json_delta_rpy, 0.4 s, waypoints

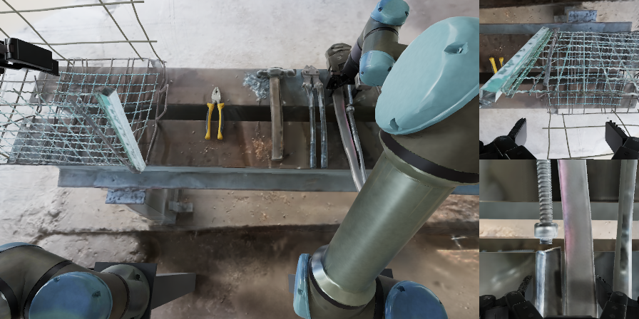R 621 -322 15, 0 3 -100, 0 100 3, 73. L 372 357 413, 45 -1 -89, 2 100 0, 88. Camera 73 -2 763, 38 2 -93, 2 -100 -1

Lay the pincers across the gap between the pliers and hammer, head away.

{"right": {"position": {"x": -1.0, "y": 0.4, "z": 22.4}, "rotation": {"roll": 0.1, "pitch": 0.1, "yaw": 0.0}, "grip": 0.96}}
